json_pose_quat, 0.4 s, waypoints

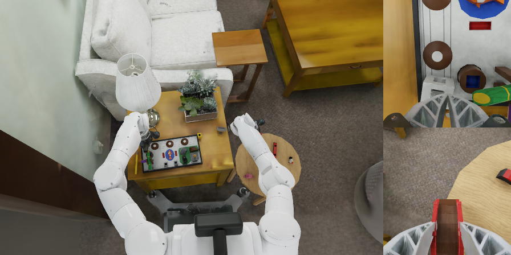R 551 -337 71, 19 -45 -87, -93 -38 -1, 30. L 515 278 96, 0 0 -100, -100 -8 0, 0. Camera 17 59 1433, 40 -2 -92, -7 -100 -1
{"right": {"position": [0.551, -0.337, 0.071], "rotation": [0.138, 0.802, -0.540, 0.214], "gripper": 0.030}, "left": {"position": [0.515, 0.278, 0.096], "rotation": [0.002, -0.735, 0.678, 0.000], "gripper": 0.000}}

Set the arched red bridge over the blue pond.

{"right": {"position": [0.550, -0.338, 0.081], "gripper": 0.019}, "left": {"rotation": [0.001, -0.735, 0.679, 0.000]}}
